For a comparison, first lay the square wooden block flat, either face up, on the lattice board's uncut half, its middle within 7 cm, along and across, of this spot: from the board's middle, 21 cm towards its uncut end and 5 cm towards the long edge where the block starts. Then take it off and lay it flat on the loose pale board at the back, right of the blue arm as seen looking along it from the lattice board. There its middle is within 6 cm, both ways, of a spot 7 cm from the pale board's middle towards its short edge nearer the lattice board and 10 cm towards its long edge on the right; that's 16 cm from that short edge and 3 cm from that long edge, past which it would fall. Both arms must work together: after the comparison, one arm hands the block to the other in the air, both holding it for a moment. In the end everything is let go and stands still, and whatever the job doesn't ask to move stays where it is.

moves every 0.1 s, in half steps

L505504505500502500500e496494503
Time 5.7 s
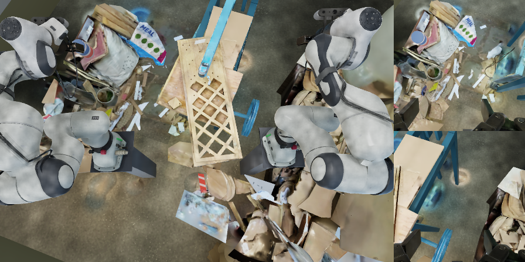C573 R628710414499588547600500503088e615660264 L363710406497589546600502503088e384660257

L526514518498508500500e482480516
L556530536494516499500e461460537
L597552557490528501500e437434564
L640576571486538500500e420410598
L680600576482546502500e418394634
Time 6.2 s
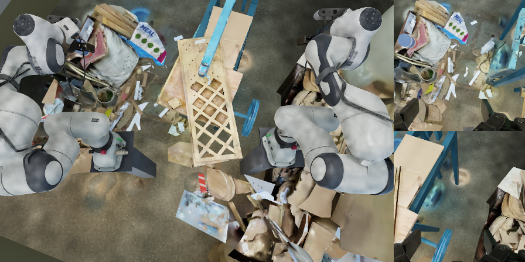C573 R628710414499588547600500503088e615660264 L375717412502590543599503489088e377653264

L713622566478550501500e427386670
L740640548475554503500e450390699
L678602529482538502500e475420656
L688610511481540504500e502430668
L702622486481546506500e529442675
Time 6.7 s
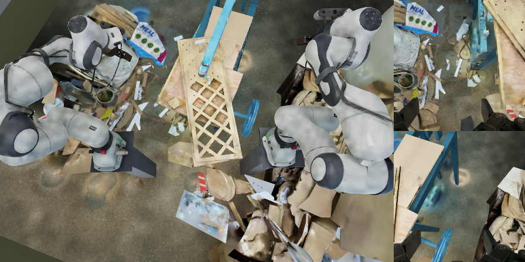C573 R628710414499588547600500503088e615660264 L412740417511595529591502459088e369638292

L732646452481554508500e554452687
L681614455485540506500e553468646
L676628434485540508500e578478645
L667632415485540510500e599492634
L666642389485544510500e615504626
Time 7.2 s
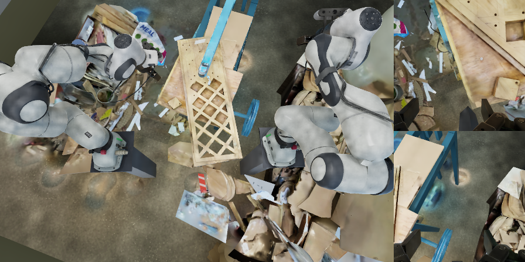C573 R628710414499588547600500503088e615660264 L446765403512598516574502433088e378632317

L656646371485544510500e627514611
L629634376487538508500e625522589
L594608397491530507500e608524565
L561572433493518505500e575520542
L536536468498508502500e542512522
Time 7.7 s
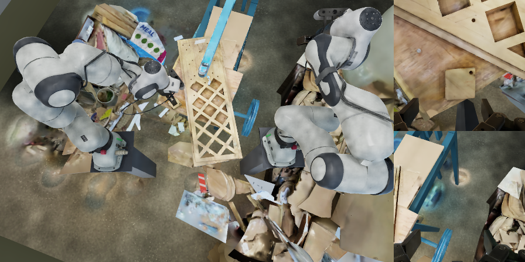C573 R628710414499588547600500503088e615660264 L465787382508599506556500417088e397635332

L521510493
L511496506
L507492507
L505492505
L506494501
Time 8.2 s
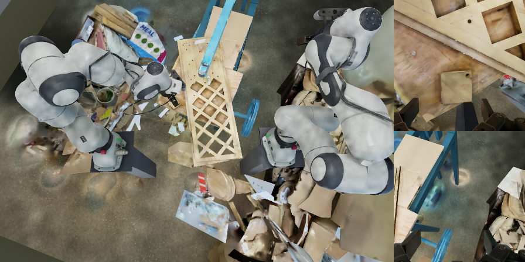C573 R628710414499588547600500503088e615660264 L466788382509599506556500417088e399636333

L504494499
L502496498
hold
hold
L498498500
L498498500
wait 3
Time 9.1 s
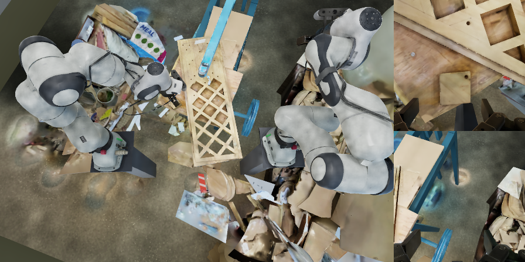C573 R628710414499588547600500503088e615660264 L467788381509599506556500417088e399636333

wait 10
L496500499
L496518497
L498538498498496500500
L501556496
L502568498
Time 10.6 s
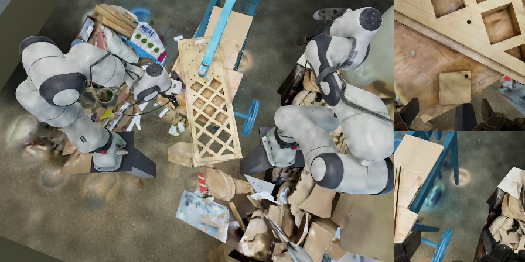C573 R628710414499588547600500503088e615660264 L467790381510599507557500418088e400636333

L506574499
L508570501
L508562501
L512554504
L513548506
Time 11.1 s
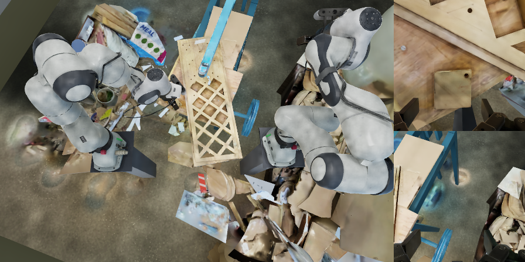C573 R628710414499588547600500503088e615660264 L466797380510599506558500418088e406639338

L515544506
L515544506
L515544506
L515542506
L515536506
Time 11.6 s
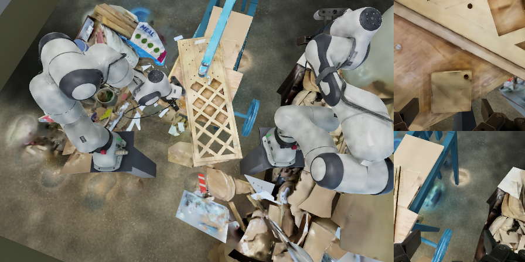C573 R628710414499588547600500503088e615660264 L466800380510599506558500418088e409641340

L515532508
L513528508
L513526508
L513526508
L511524506
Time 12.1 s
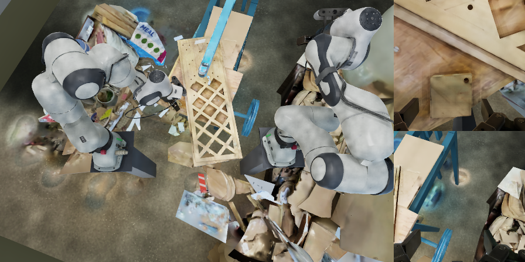C573 R628710414499588547600500503088e615660264 L467802380510599506558500418088e411642341

L508522503
L504514501
L500506500
hold
L496492499
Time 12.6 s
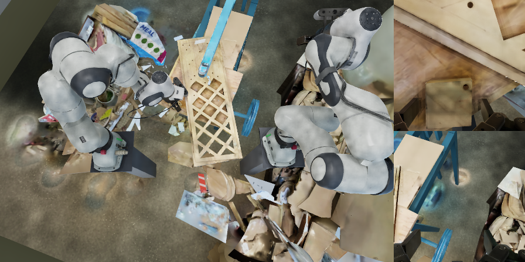C573 R628710414499588547600500503088e615660264 L468805381509599506558500418088e414644343

L496490499
L496492497
L496492497
L496492497
L496492497
L496492497
L496492497
L496492497
L495494495
L493498495
L493500495
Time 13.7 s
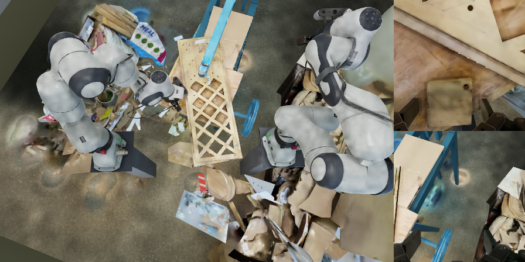C573 R628710414499588547600500503088e615660264 L468804381509599506558500418088e413643343

L496500497
hold
hold
hold
L500500500500500502460
L500500500500500502460
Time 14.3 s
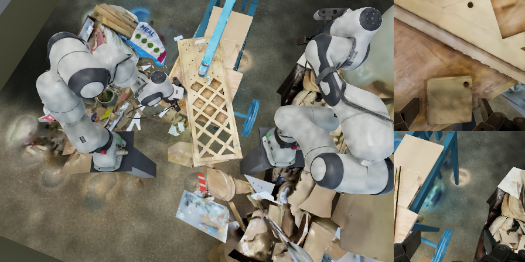C573 R628710414499588547600500503088e615660264 L467804380509599506558500418078e413643342

L502500500500500500460
L504500501502500500460
L502500500502500500460
L502500500500500500460
L504500501500500500460
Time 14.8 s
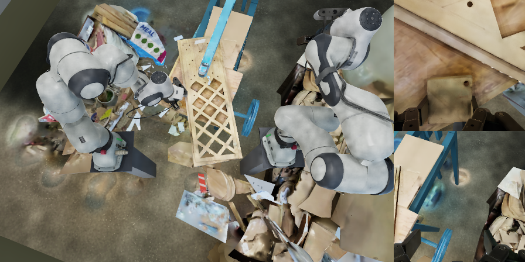C573 R628710414499588547600500503088e615660264 L467804380509599506558500418059e413643342

hold
hold
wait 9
R477502507502494500500 L498480500
R454506514502486502500 L500458500
R426508523504478503500 L501434510500502500490
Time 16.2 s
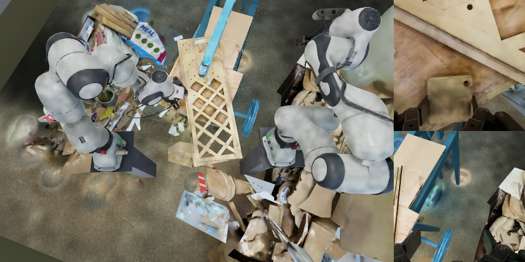C573 R626710415498588547600500506088e617659264 L468802381508600506558500418059e411642341

R405510530505470505500 L501416520500506498490
R395512535505466505500 L498408528500510498490
R420510528503474504500 L495430524500510498490
R420510528503472504500 L494452544500516498490
R417508529503470504500 L498472560498524498490
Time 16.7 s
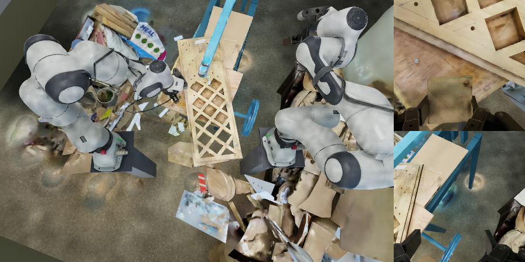C573 R611712419488587548597501522088e625657267 L468789386508599507553501415059e401637335

R407508532505466505500 L500486577498532498490
R399510533505462505500 L504492589498536498490
R395510535505460507500 L508498592498538498490
R401510533505462507500 L513506586498536500490
R403508536505460507500 L519516585498536500490
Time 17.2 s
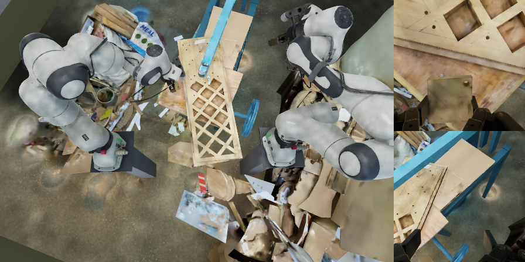C573 R594714423476585547590501543088e633651275 L467783401510599505534502406059e400637338

R402506538505460507500 L525522586496538499490
R406504536503462506500 L526524580496536499490
R404504538503462506500 L529526585496538499490
R404504540503460506500 L531526587496538499490
R408504538503462506500 L532526581496536497490
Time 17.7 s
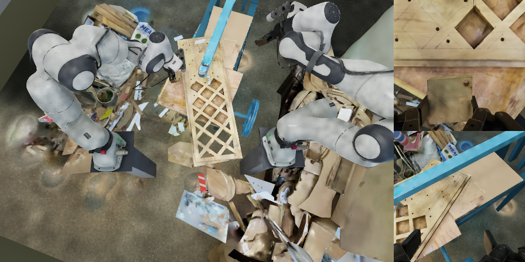C573 R578716428463583542577502564088e640645289 L469783415510599503512502401059e403641346

R406504540503462506500 L535526583496536497490
R404506540505462507500 L537528584494538497490
R406504540505464507500 L538530582494536497490
R404506540505464507500 L541532586494536497490
R402506542505464505500 L545534589496536497490
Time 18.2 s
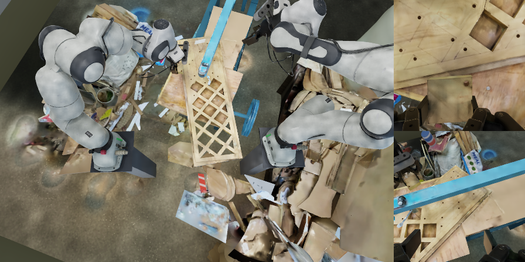C573 R561718432451580535560502580088e642639306 L473782429510600500491501400059e407646354

R401506543505464505500 L549536589496538497490
R399506543505464505500 L552538592496534497490
R397508545505466505500 L554540596496530497490
R397508547505468505500 L555540600498528498490
R422504540506476503500 L542540578498522498490
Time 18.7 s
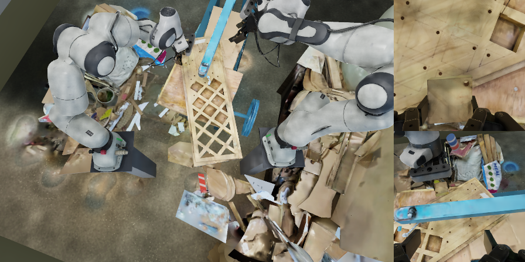C573 R544719437442578525541502591088e638635323 L481782444510599498474501403059e411654364

R437504536506482501500 L541556570498516500490
R450500530504486501500 L539566560498510500490
R454498524504488503500 L537570553498508500490
R459496521503488504500 L536570549498508500490
R468498516501490504500 L529562540498506500490
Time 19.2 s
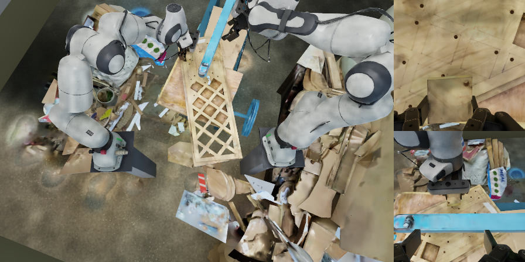C573 R535721441440577522534499594088e631634330 L486787453510599497471500404059e415662371

R478498511502492502500 L522560529498506500490
R485496508 L517558520500506500490
R489494505 L513556512500506500490
R489494505 L511556508500506500490
R492494503 L511554508500506498490
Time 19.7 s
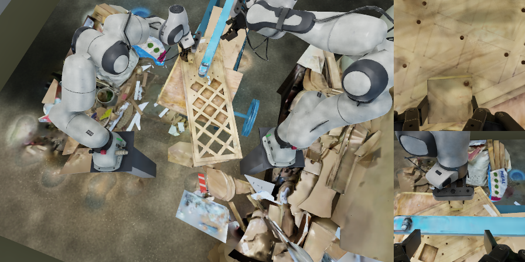C573 R534721442440577522532498595088e630633332 L488792454510599496471499404059e417667374

R492494503 L513554510500506498490
R492496503 L513554510502506498490
R494498503 L513550512502506498490
R496500501 L511544511502506498490
L511540511502506498490
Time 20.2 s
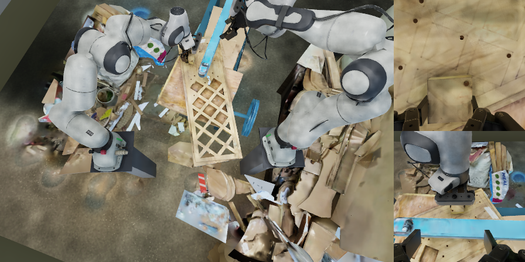C573 R533720442439577521531499595088e629633332 L488794454510599496471499404059e418669375

L509536511502506498490
L509536509502506498490
L509536509502506498490
L507534507
L505526507
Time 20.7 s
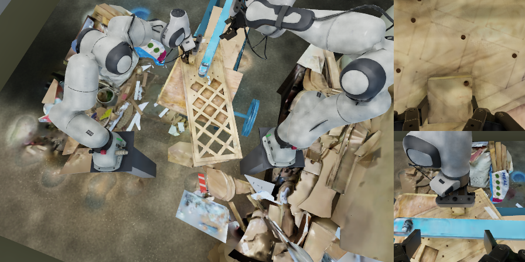C573 R533720442439577521531499595088e629633332 L489798455510599496469500405059e418671376

L503512504
hold
hold
hold
hold
L498500500500500500530
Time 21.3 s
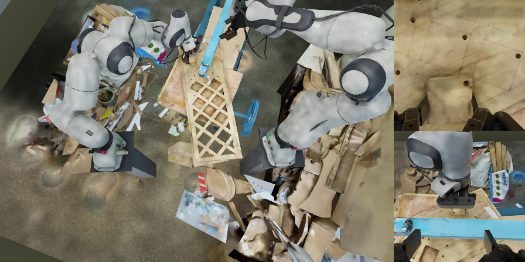C573 R533720442439577521531499595088e629633332 L490799455511599497468500405059e419672376

L498500500500500500530
L498498500500500500530
L498498500500500500521
L494486501497500494508
L490474503496500487500
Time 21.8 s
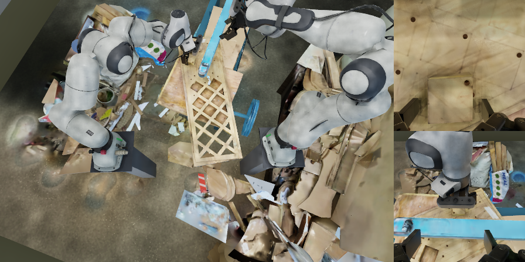C573 R533720442439577521531499595088e629633332 L490799456511599497468500405088e417672377

L488466502491500475500
L484462498487498464500
L481460491483498457500
L478460485482498455500
L479464477482498455500
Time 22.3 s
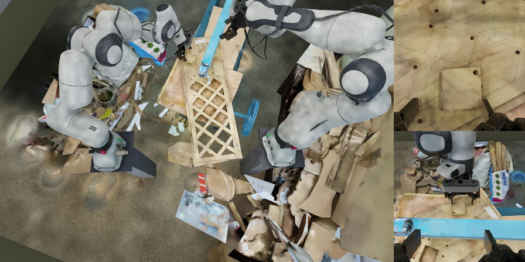C573 R533720442439577521531499595088e629633332 L488795460534593489468501405088e407672383

L481470473482498455500
L492488471484498455500
L500504470483498457500
L508514471486498468500
L514522474491498479500
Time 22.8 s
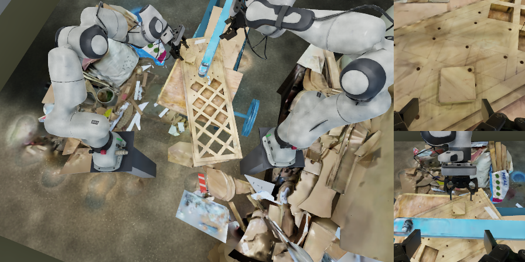C573 R533720442439577521531499595088e629633332 L485793459556581482467501405088e394673388

L517522476492498487500
L521518477493498491500
L521516479495498491500
L518514484495496491500
L516512488495496491500
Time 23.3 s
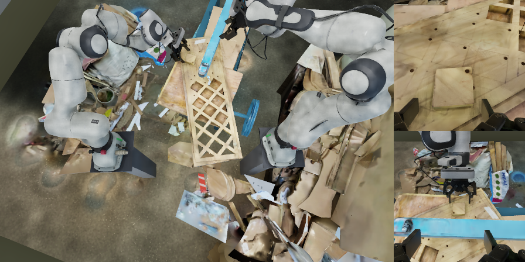C573 R533720442439577521531499595088e629633332 L487797457559578480467501406088e392676390

L512508487495496493500
L509504489497498494500
L509502489497498496500
L509500489497498496500
L509500489497498496500
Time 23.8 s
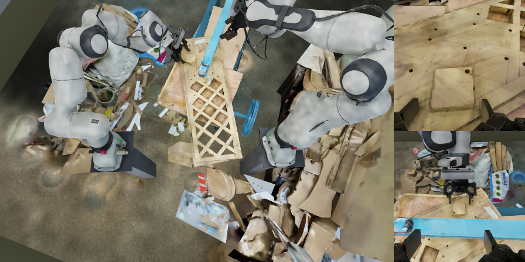C573 R533720442439577520531499595088e629633332 L488797457560577480468501405088e392677390

L507500491
L503502490
L501502492
L499502494
L499500494
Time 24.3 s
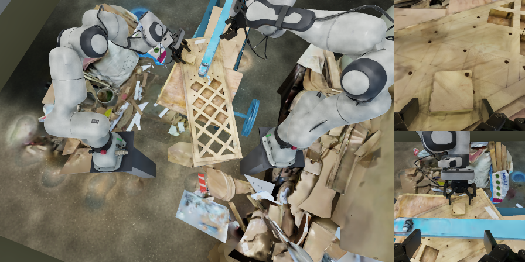C573 R533720442439577520531499595088e629633332 L489797457562576480468500405088e392677390

L499500496
L499500496
L499500496500500502460
L499500496500500502460
L498500498500500502460
L498498498500500502460
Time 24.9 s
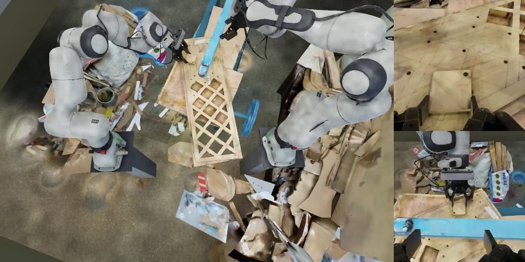C573 R533720442439577520531499595088e629633332 L489798456562576480468500405058e392677390

L498498500500500502460
L498498500500500502460
L498498500500500502460
L496498499
L496498501
L496498501
L496498501
L496498501
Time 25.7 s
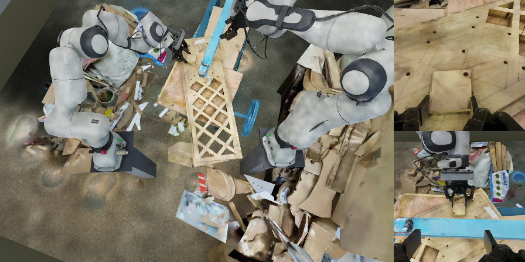C573 R533720442439577520531499595088e629633332 L489798456561576479468500405058e392677390

L496498501
hold
hold
hold
hold
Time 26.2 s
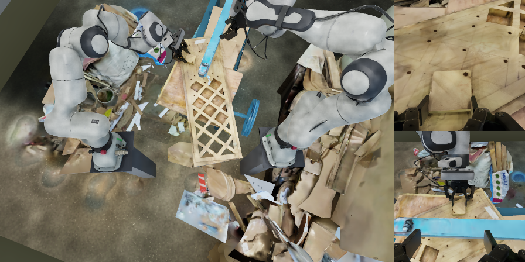C573 R533720442439577520531499595088e629633332 L488797456561577480468500405058e393676390

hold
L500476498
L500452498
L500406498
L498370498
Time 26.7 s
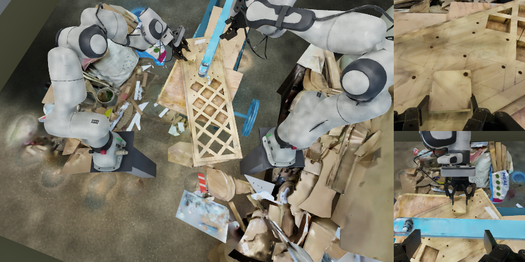C573 R533720442439577520531499595088e629633332 L489791457561577479468499405058e392673388

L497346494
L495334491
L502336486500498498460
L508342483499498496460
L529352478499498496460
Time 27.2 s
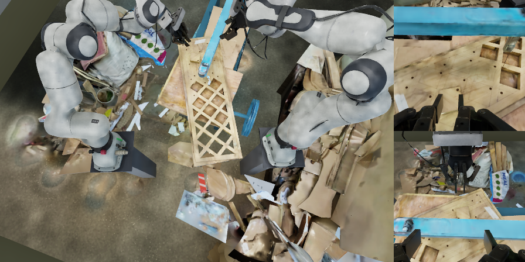C573 R533720442439577520531499595088e629633332 L491759456560577480468500405018e392659378

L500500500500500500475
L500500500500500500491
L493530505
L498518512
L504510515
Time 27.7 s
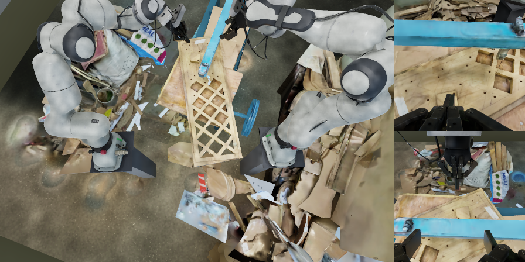C573 R533720442439577520531499595088e629633332 L491755454559578479469498405001e391656375

L504510515
L504510515
L500528518503498496540
L495546524503498496540
L486572526503494496540
L480590528503494496540
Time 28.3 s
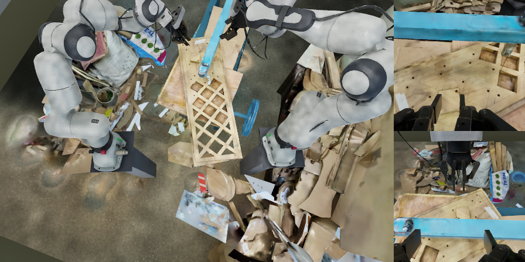C573 R533720442439577520531499595088e629633332 L490761456560578481471499404036e391658377

L479584523503494494540
L479586523503494494540
L481586524503492492533
L483576522503492492520
L498582518503492492507
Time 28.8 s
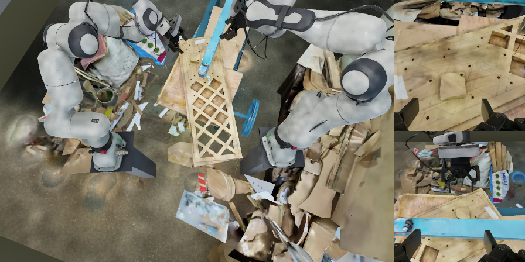C573 R533720442439577520531499595088e629633332 L485776460561578485477499403088e390664382

L512586514501492492500
L521576511501492492500
L538570505503494492500
L548560502503496492500
L554548503503498492500
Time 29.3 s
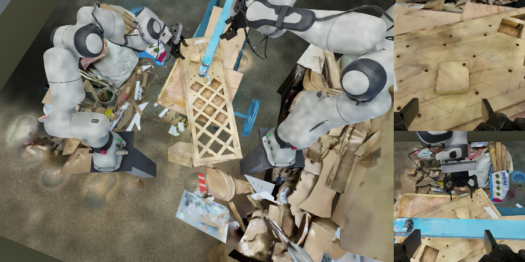C573 R533720442439577520531499595088e629633332 L487790459562578487481499402088e391671387

L554538505503498492500
L545528512503498492500
L539524513503498492500
L534520515503498492500
L530520514501498494500
